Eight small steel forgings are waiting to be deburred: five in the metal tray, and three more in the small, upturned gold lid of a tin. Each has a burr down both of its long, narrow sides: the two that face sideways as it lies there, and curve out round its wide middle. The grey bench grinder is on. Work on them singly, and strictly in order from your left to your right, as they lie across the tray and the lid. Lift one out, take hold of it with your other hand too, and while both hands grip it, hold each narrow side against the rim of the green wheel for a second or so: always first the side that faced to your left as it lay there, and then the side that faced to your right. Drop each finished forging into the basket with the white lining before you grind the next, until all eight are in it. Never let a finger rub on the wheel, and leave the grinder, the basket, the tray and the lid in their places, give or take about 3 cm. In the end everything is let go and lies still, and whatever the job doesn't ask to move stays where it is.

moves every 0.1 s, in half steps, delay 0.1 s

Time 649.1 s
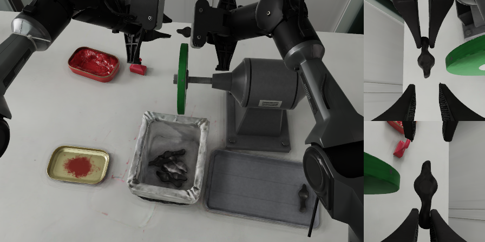C557 R513630391451569553505441581011 L494624388566564540491560420023

R485474493504498504490 L496494502
R485474495502498504490 L498496502
R489476495
R492478497
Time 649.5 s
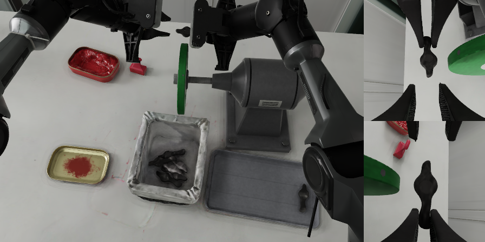C557 R512629391450569553505441581011 L493623389566563540492560420023

R496488496
R498490498
R500494498
R500496500
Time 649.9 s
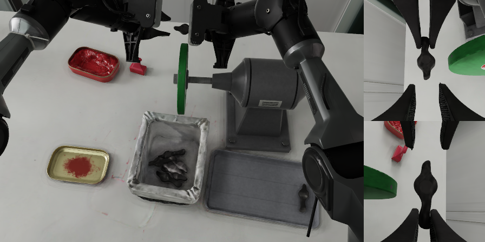C557 R511628391449568553505441580011 L493623389566563540492560420023

hold
hold
hold
hold
